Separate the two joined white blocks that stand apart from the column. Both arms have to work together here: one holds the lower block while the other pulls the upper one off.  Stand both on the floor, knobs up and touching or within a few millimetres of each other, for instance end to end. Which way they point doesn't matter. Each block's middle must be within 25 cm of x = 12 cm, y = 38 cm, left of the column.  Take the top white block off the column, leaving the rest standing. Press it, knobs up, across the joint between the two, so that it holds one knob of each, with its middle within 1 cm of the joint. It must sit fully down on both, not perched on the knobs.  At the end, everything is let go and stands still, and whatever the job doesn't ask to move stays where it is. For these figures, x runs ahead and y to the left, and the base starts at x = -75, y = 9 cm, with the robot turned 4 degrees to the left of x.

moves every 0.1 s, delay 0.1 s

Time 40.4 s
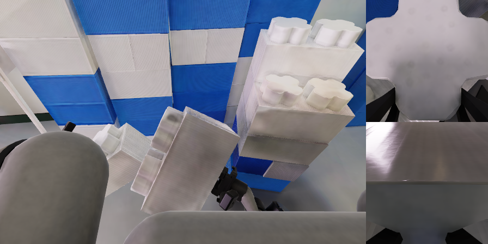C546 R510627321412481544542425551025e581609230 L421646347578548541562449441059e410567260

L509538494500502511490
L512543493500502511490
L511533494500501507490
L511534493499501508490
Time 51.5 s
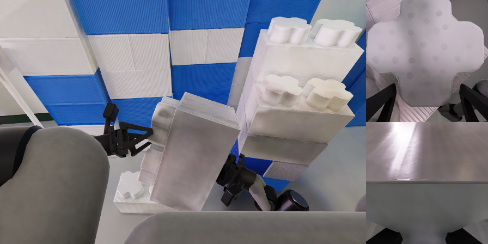C546 R513617323412489546528409532025e583607226 L479596327597497524508410457074e407533256

L509501500
L508502500
L505502499
L505502499
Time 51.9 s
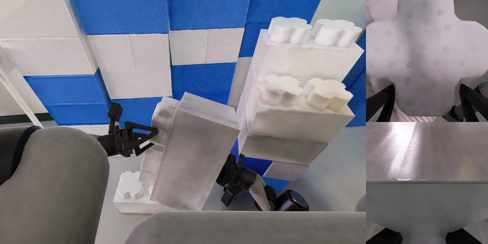C546 R513617323412489546528409532025e583607226 L482596327597497525508410457074e406535256

L506503499
L505502499
L502502499501500500460
L501502499500500500460
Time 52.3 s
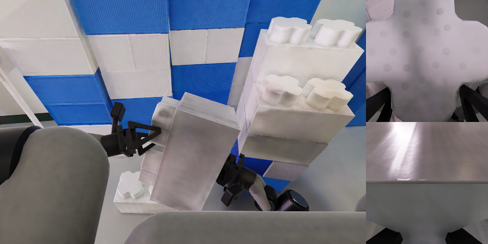C546 R513616323412489546528409532025e583607226 L484596327597497525508410457068e406535256

L501502498500500500460
R500502500 L501502498500501500460
L501501498500501499460
L501501498500500500460
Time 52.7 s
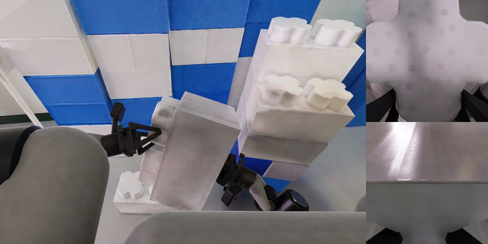C546 R513616323412489546528409531025e583607226 L484596328597497525509410457059e406536256

L501501498
L501501498
L501500498
hold
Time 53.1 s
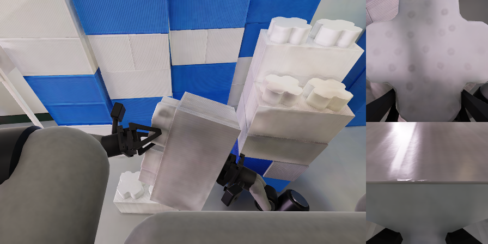C546 R513616323412489546528409531025e583607226 L484596328597497526509410457059e406536256

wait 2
R500500500500500500536
R500500500500500500536
R500500500500500500531
R500500500500500500511 L496501503
L496501503
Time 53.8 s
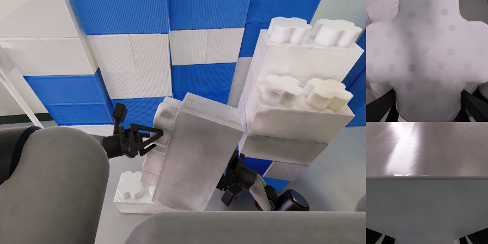C546 R513616323412489546528409531059e583607226 L485596327597496525507410457059e406536256

L498501502
hold
R501500499
R502501499
R508502495
R515502492
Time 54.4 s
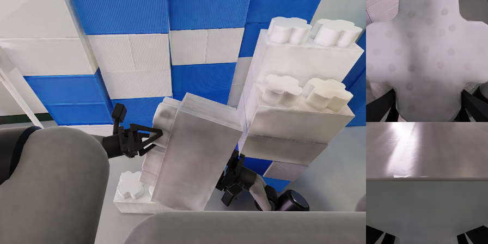C546 R514617323412489546528409532059e584607225 L485596327597496525508410457059e406536256

R524503486
R528502482
R521502485
R522500490
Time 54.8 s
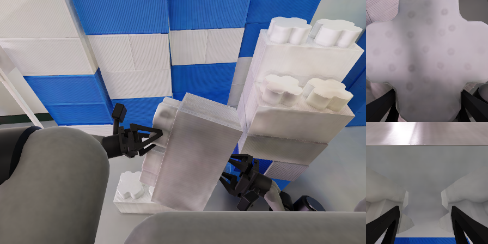C546 R524618319412490547527409531059e588604222 L485596327597496525508410457059e406536256

R529497493499500500500 L499501500
R522499497
R514496507498501499500 L497506501502502502490
R516491518496502500500 L495511501504503504490
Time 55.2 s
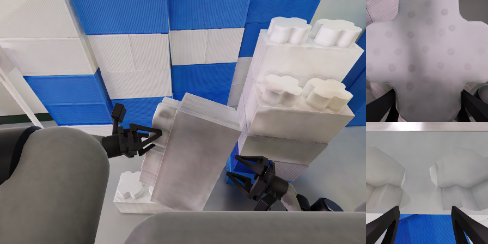C546 R533617318413491548527409532059e594600221 L484597327597498525509410456059e406536256

R516493517497502498500e518489512 L496509502503502502490
R512490521498502497500e517490515 L497510501504503502490
R509487527496502498500 L496514502506505503490
R509483532496503498500 L493519503506505505490
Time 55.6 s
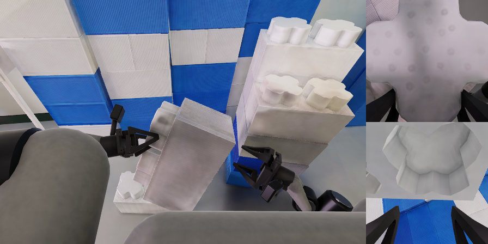C546 R538614326415494552528411536059e599597224 L481602328598503521514414451059e406539256

R505487521 L497512501503503502490
R505486518498501498505 L499513501504503502490
R507483523496502498505 L499518502506504505490
R509477528496503497500 L497524504507504507490
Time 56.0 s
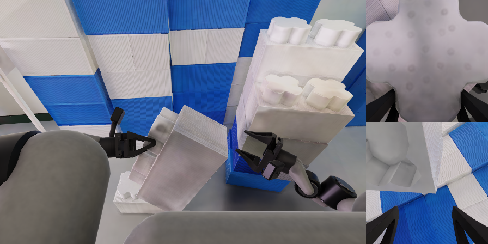C546 R541609335417498556529413540062e603594230 L478609329598510517518419445059e406544257

R506483519498501498500 L500515502504503503490
R506483516498501498500 L507514502504502503490
R508479520496502498500 L512518502505502505490
R510474524495503498500 L516522502505502507490
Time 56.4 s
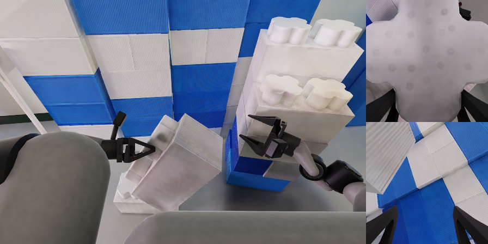C546 R545602344419503559529415544064e606591235 L478616330597518514522424438059e406550257

R506479517 L512515501503502504490
R506482516498501498505 L517514502503501503490
R508479520496502498505 L525518501504500505490
R510472525495503497500 L530521501505500506490e507523504
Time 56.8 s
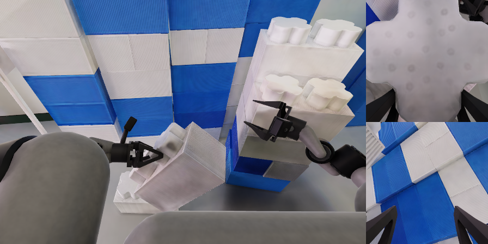C546 R548595352422508562529417548066e610587239 L482624330596526513528430434059e407557257

R506477517498501498500 L524512498503501503490
R506481515498501498500 L524511501503501503490
R508479520496502498500 L526513507506500506490
R511474525495503498500 L535517502505501506490
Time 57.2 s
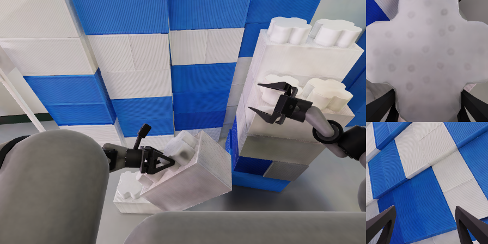C546 R551586359424513564529419551068e612583244 L491632330593534514534436431059e410564258

R507478517498501498500 L527510499503501502490
R507482516497502498506 L526510500503501502490
R509480521495503498506 L528516502504500505490
R511473525496503498500 L535520500504500506490
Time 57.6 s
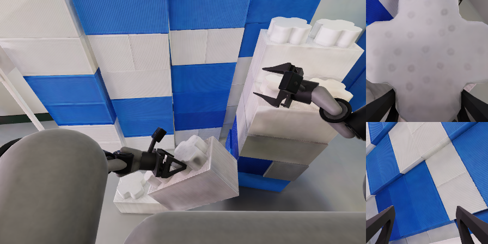C546 R555578367427518566530422555071e614579250 L500639330590540515538442428059e413572259

R507477517 L526511500503501503490
R507480517497501498500 L525510502503500503490
R509480521494502498500 L528516502504500506490
R512471525496504498500 L536519500504501506490
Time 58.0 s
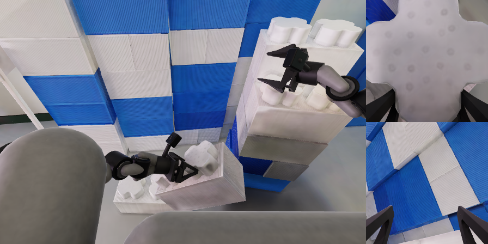C546 R558571375429523566530425559073e615573257 L509646330587547517543448426059e418580261

R507474517 L527510500503501503490
R506481515497502499500 L526509504504500503490
R509483518494503500500 L528515504505500506490
R512474522494504499500 L537519500505501506490
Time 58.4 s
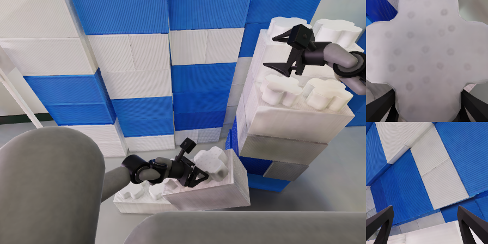C546 R563564383433529568531428562073e616567264 L518653330582554519546455424059e425587263

R506475515 L527509500503501503490
R506482511497502500500 L526507503504500503490
R510490511493504501500 L528514504505500505490
R514487514491506501500 L537518500504501506490
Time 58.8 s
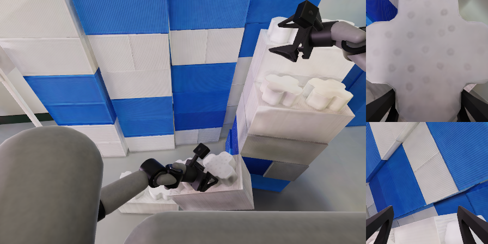C546 R567557389437535569534432565073e615562269 L527660330578559521549463421059e432593265

R506484508496503501500 L528508500503501503490
R507487506495504501500 L527508503504500504490e524514502
R512494506491506502500 L529515504505499507490
R514495506490507502500 L533517500503499506490
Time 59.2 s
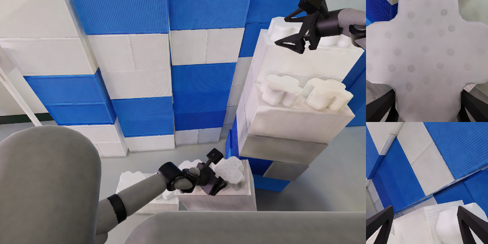C546 R572554393442541570540439569073e615557272 L535667330572566524552472420059e442599267

R516489507489508502500 L531519497503499508490
R519489508487510503500 L527522502504497512490
R521489509486511503500 L522520505504495514490
R520487509486510503500 L518519504504494514490
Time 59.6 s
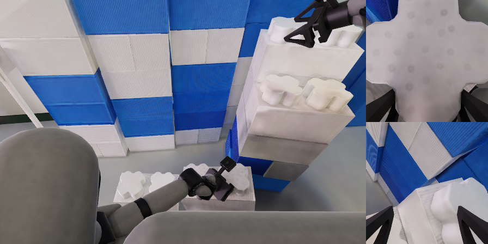C546 R580553396450553569552454572073e614551276 L543679330558576528559484421059e455604269

R519486509485510503500 L513524504503494512490
R521485510486511503500 L511528504502495510490
R517484509488509503500 L508531503501497507490
R514486508489508502500 L507530507502498503490e531505499
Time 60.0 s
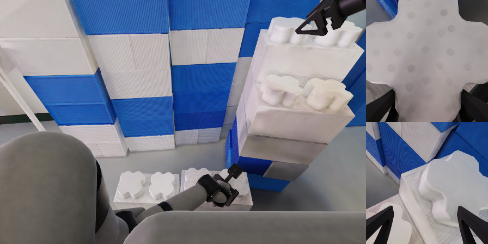C546 R590550399458565563565474571073e610541283 L544692330541585534566497425059e468606270

R510489507491507501500 L509524506e528504498
R509489507492506502500 L511520502
R509491506492506502500 L512517500
R509493505493505501500 L510513504
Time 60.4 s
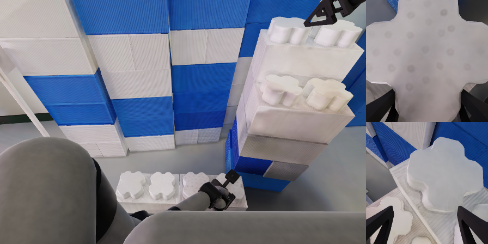C546 R596548401463573557573486567073e604533289 L543704332538585535568500427059e477607270

R504492504495503501500 L509509505
R500493503497502501500 L511502505
R501495503497502500500 L511499507
R503496503496503500500 L510499507
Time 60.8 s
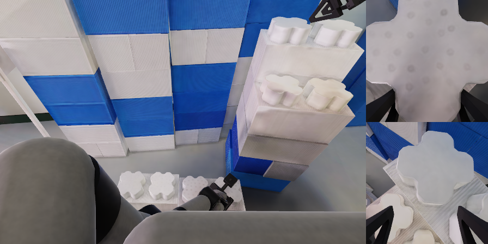C546 R599546402465577554577491563073e598528293 L543710331538586535568500427059e482606272

R504496504495503501500 L509499506
R502494504496502501500 L509500505
R498493504498500501500 L509498506
R499492504498500500500 L510495506
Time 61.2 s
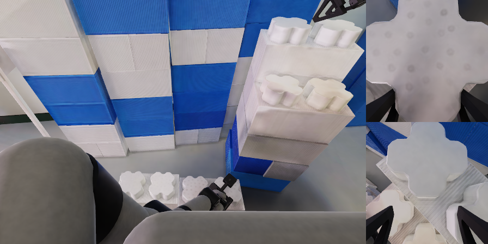C546 R603547403467580550581497559073e591522297 L542712332538586535568500427059e485605274

R501494504497502500500 L510493505
R496496503 L510493505
R489498503 L508494505
R492499502 L507495504
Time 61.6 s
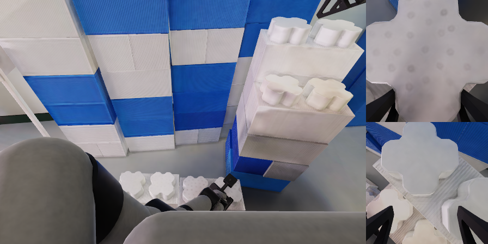C546 R605545404468581549583499556073e583518300 L543712332538585535568500427059e486605275

R497498501 L506496504
R498498500 L504497503
R498498500 L503498502
R500498501
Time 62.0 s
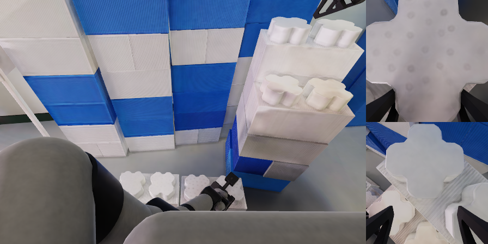C546 R603545404467582548582499557073e583518300 L545711333540585536568499426059e486604275

R501498501
hold
R497501500
hold
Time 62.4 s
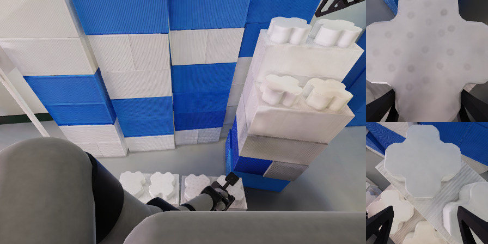C546 R603544404468581548582498557073e583518300 L545711333540584536568500426059e486604275

hold
hold
hold
L499501500500500501490
L498501500
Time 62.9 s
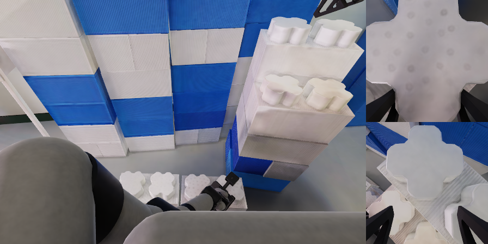C546 R603544404467581548582499558073e583518300 L545711333540584536568500426059e486604275

L497501501
L494502502
L492503502
L491503503500499501490
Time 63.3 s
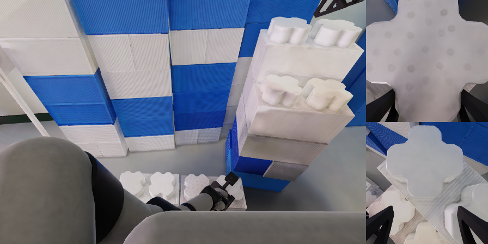C546 R603544404467581548582499558073e583518300 L545711334539585536568500426059e486604276

L490505502
L490506501
L494504501
L497502502
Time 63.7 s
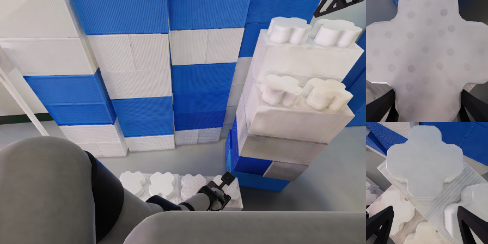C546 R603544404467581548582499558073e583518300 L541713334538585536568500427059e486604277

L496502502
L496503501
L497503500
L498503499
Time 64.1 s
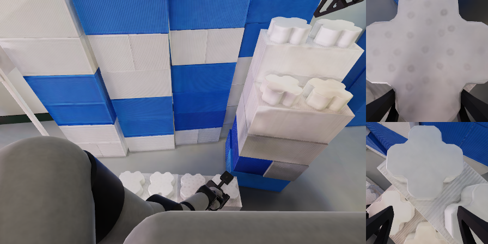C546 R603544404467581548582499558073e583518300 L540713336539585537568500427059e487604277

L499502498500500501514
L499502497500500501510
L499502497500500501509
L498501497
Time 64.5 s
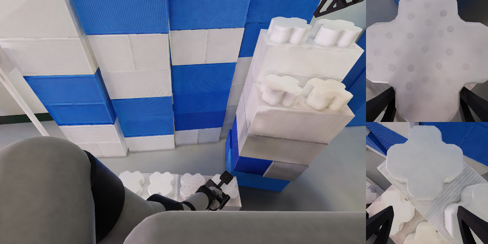C546 R603544404467581548582499558073e583518300 L540713336539585537568501427067e487604277

L497495497
L493491495
L480483496500499502508
L473478492499499503508
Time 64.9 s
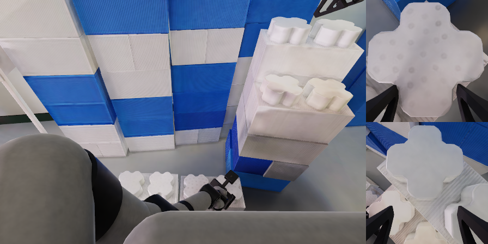C546 R603544404467581548582499557073e583518300 L544707335541584537568499426069e482604276

L472477486499500503505
L471478486499499504500
L475485487499499503500e469505481
L480491489e479505482
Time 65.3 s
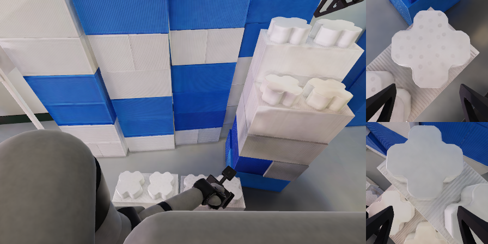C546 R603544404467581548582499557073e583518300 L539695333540584538569500427074e467606271

L485502489
L490508488498501502500
L492508491498501502500
L493507492
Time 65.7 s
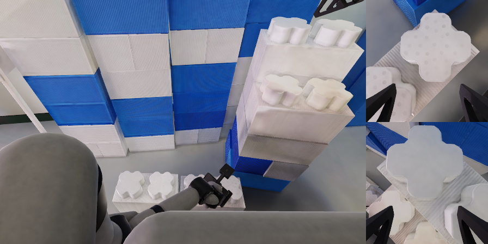C546 R603544404467581548582499557073e583518300 L537692332539583539569501428074e463607268

L493507492
L493507492
L494506494
L497504496
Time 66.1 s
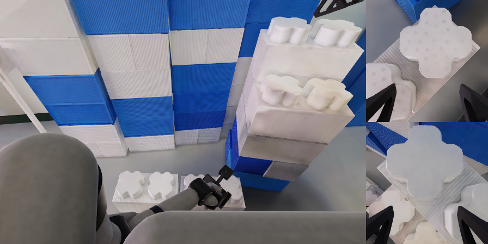C546 R603544404467581548582499557073e583518300 L535693331539584538569501428074e463607267

L499502497
L499501498
hold
hold
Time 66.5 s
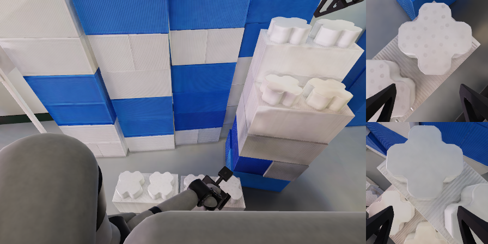C546 R603544404467581548582499557073e583518300 L535694330538585537569501427074e462607267

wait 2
L503504501
L506508502
L514515504
L528514510501501497500
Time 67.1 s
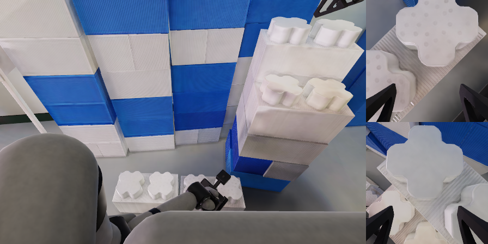C546 R603544404467581548582499557073e583518300 L533699328536586535568502427074e464607268

L530515511501501496500
L525514510501500497500e534500507
L519506509e524501503
L519503506501500497500
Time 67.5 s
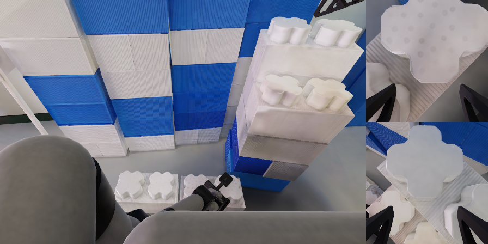C546 R603544404467581548582499557073e583518300 L537707331536586535568502426074e475607271

L516505507
L512505507
L512503506
L509503505
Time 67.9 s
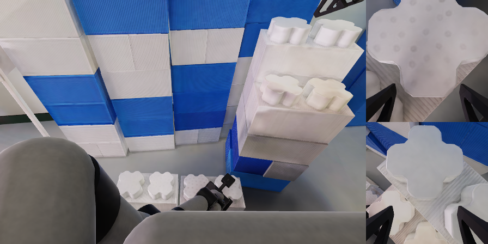C546 R603544404467581548582499557073e583518300 L540711332538585536568501426074e481606273

L508504504
L506503504
L506504501
L506505500
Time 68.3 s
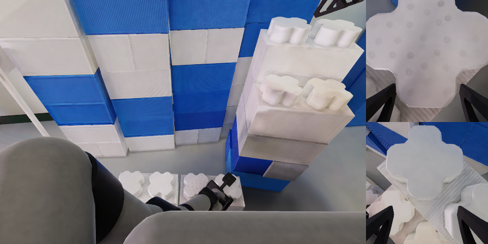C546 R603544404467581548582499557073e583518300 L542712335538584538568502426074e487604276

L506505497
L506505492497500499460
L505504491497500499460
L506502493498500499460
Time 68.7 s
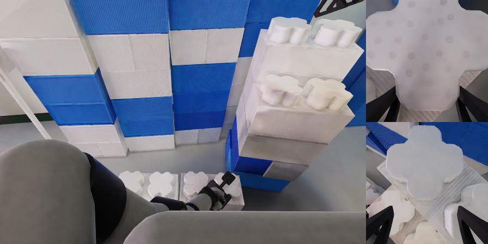C546 R603544404467581548582499557073e583518300 L542713336538584538568503426060e489604277

L505503492498500499460
L505503493498500499460
L504502493498500499460
L504502492
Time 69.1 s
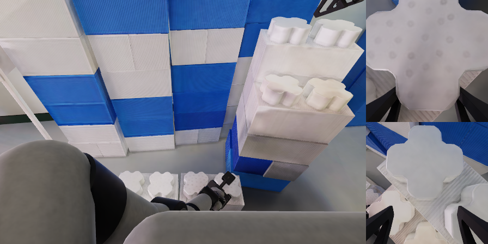C546 R603544404467581548582499558073e583518300 L542713336538584538568503426059e490604277

L504502494
L499502498
L500502497
L500502497
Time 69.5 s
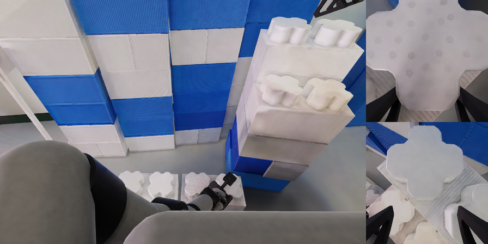C546 R603544404467581548582499557073e583518300 L543713335539584537567502426059e490604276

L500502497
L500501497
L500501497
L500502497
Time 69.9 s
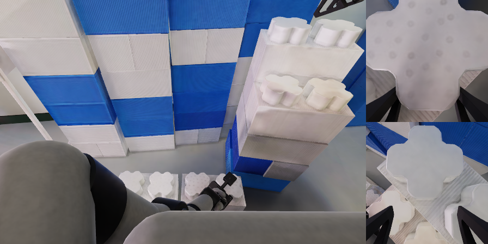C546 R603544404467581548582499557073e583518300 L544713335539584537567502426059e490604276

L498502498
L499502497
L499501498
L499501498
